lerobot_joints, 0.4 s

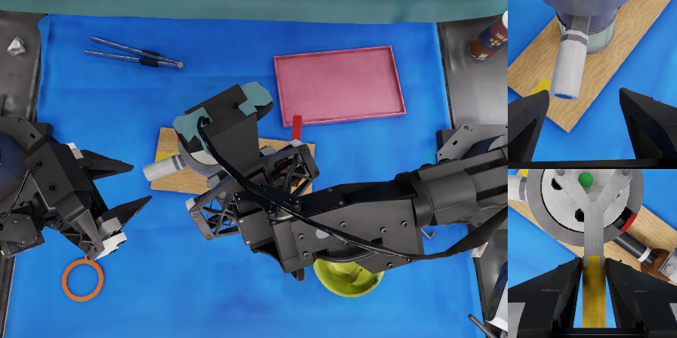R joints 16 19 -13 -29 81 80, -36 14 212, 43 24 -87, 51 -86 2, 16. L joints -37 -19 49 57 55 -101, -48 166 166, 40 -62 -67, -84 -54 -1, 48. Camera -129 7 668, 21 -3 -98, 1 -100 3
{"right_j1.pos": 16.0, "right_j2.pos": 18.6, "right_j3.pos": -13.1, "right_j4.pos": -29.2, "right_j5.pos": 80.6, "right_j6.pos": 79.8, "right_grip.pos": 25, "left_j1.pos": -36.7, "left_j2.pos": -19.2, "left_j3.pos": 49.2, "left_j4.pos": 56.7, "left_j5.pos": 55.5, "left_j6.pos": -101.5, "left_grip.pos": 72}

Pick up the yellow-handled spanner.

{"right_j1.pos": 16.0, "right_j2.pos": 18.6, "right_j3.pos": -13.1, "right_j4.pos": -29.2, "right_j5.pos": 80.6, "right_j6.pos": 79.8, "right_grip.pos": 0, "left_j1.pos": -28.6, "left_j2.pos": -23.0, "left_j3.pos": 54.6, "left_j4.pos": 59.5, "left_j5.pos": 43.1, "left_j6.pos": -93.2, "left_grip.pos": 72}
